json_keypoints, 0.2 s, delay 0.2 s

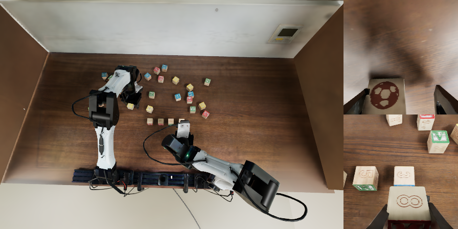R 235 -83 86, 79 1 -62, 2 -100 1, 30. L 387 201 18, -27 6 -96, -24 -97 1, 56. Camera -9 -43 933, 36 2 -93, 4 -100 0
{"right": {"points": [141.2, -84.9, 160.1, 234.9, -58.3, 85.7, 236.1, -108.1, 86.1]}, "left": {"points": [419.8, 193.9, 133.7, 378.2, 163.9, 18.9, 396.6, 237.2, 17.9]}}

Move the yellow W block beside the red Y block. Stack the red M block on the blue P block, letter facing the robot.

{"right": {"points": [141.2, -85.0, 160.2, 235.1, -63.6, 85.9, 236.0, -103.0, 86.1]}, "left": {"points": [413.7, 198.8, 176.5, 380.3, 169.4, 58.8, 398.7, 242.8, 59.6]}}
